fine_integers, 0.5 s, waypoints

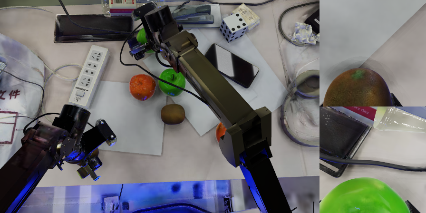R 619 -73 41, 61 23 -76, 34 -94 -1, 78. L 303 158 22, 1 -1 -100, -89 -45 -1, 53. Camera 189 -33 756, 28 -5 -96, -17 -98 0
61939,-7252,4144,-27901,-4890,-10316,7784,30287,15800,2241,26749,-16473,169,5278

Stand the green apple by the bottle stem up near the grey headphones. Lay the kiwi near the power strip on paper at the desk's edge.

59169,-9104,9657,-28238,-4281,-10288,3640,30282,15801,2241,26748,-16472,166,1144
